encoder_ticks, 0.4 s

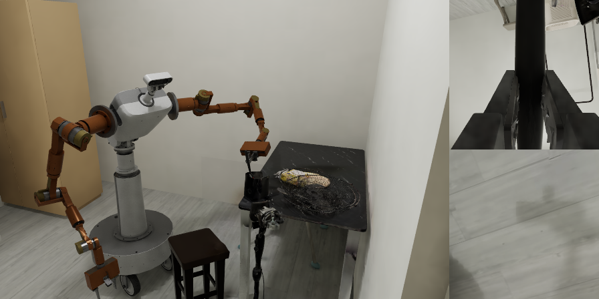R joints 116 -89 -68 -78 11 52 -8, 392 -428 -340, 12 0 -99, 1 -100 0, 84. L joints -14 3 -2 -108 4 -31 122, 698 337 216, 23 -91 -35, 97 20 14, 10. Base. Camera 1726 -1078 920, -61 72 -34, 76 65 0
3367,1035,1270,1155,2169,2643,1952,84,1891,2086,2029,824,2099,1691,3432,10,0,0,2048

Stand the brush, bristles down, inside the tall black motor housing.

3367,1035,1270,1155,2169,2643,1952,84,1894,2092,2069,828,2055,1703,3499,0,0,0,2048
